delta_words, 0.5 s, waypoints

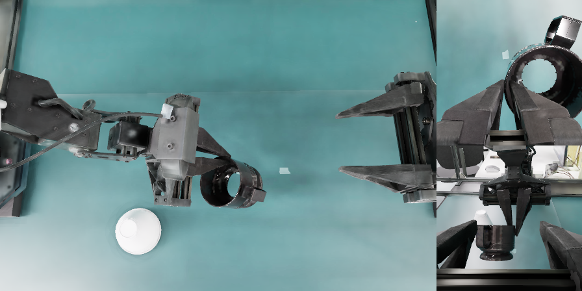R 152 439 123, -100 4 -4, -4 -1 100, 60. L 2 553 129, 82 57 -2, -8 8 -99, 3. Camera 690, -1 97 26, 100 1 0

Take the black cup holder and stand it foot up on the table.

R left 45 down 16 away 21 tipnear 1 cw 3 tipleft 1 close 2 L left 13 up 19 away 48 tipnear 19 ccw 11 tipright 31 close 3
